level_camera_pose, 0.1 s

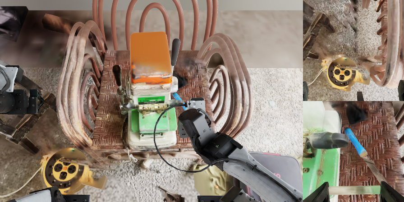R 136 701 313, -4 66 75, 100 -2 7, 55. L -392 559 304, -1 87 49, 100 1 1, 98. Camera 1268, 0 88 48, 100 0 0
R534675328496566575600498507055 L402640326499587549600501501098

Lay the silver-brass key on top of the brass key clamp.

R526670328495548587600503504048
